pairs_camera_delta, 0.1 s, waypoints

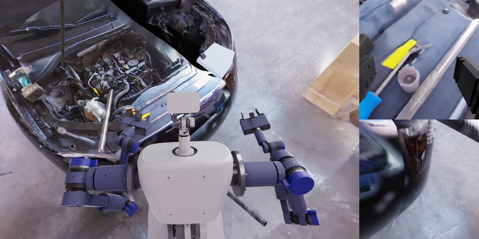R 435 -42 1262, -5 -68 73, 94 -27 -20, 82. L -216 -4 1199, 22 -37 90, 96 24 -14, 52. Camera 1156, -2 -46 -89

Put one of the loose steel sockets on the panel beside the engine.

R: position x=+0 y=+0 z=+0 | L: position x=-1 y=+1 z=+8 rotation rx=-0.3 ry=-0.3 rz=-0.3 grip=-10
